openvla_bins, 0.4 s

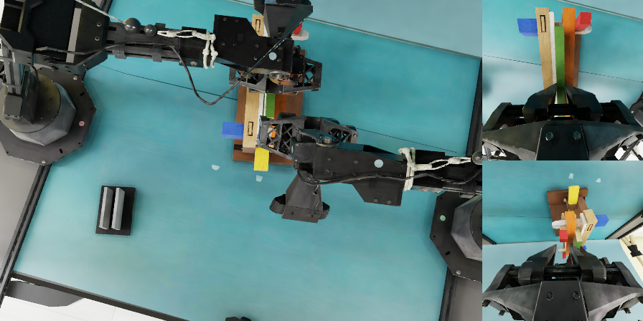R 97 -61 809, -6 -29 96, -99 -10 -9, 28. L 54 -144 863, 0 -2 100, 100 8 0, 15. Camera 979, 0 -23 -97

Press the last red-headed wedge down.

127 128 128 128 128 128 114 128 128 128 128 128 128 0
